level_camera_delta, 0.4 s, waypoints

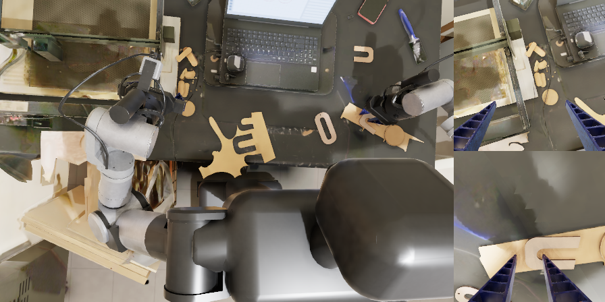R 606 973 137, 0 100 1, 80 1 -60, 39. L -116 780 180, 15 83 54, 96 1 -28, 103. Camera 992, 9 100 1, 100 -9 0

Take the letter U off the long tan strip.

R500505499500500500496
